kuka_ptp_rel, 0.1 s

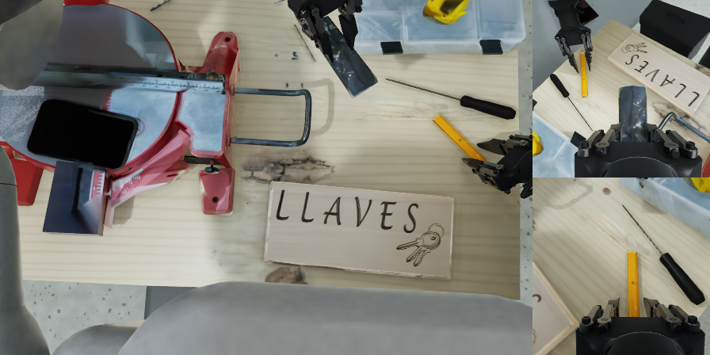R joints 12 -2 -84 110 56 -20 -17, 359 -332 18, 34 36 -87, 71 -70 -1, 36. L joints 143 82 -97 -63 -43 -10 76, 447 -94 203, -40 -30 -87, -59 81 0, 31. Camera 112 -9 1029, 19 1 -98, 4 -100 0

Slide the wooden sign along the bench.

R: PTP_REL {A1 0.63, A2 -1.55, A3 0.92, A4 1.51, A5 -1.39, A6 -0.72, A7 -0.94}
R: GRIP(37.7)
L: GRIP(20.5)
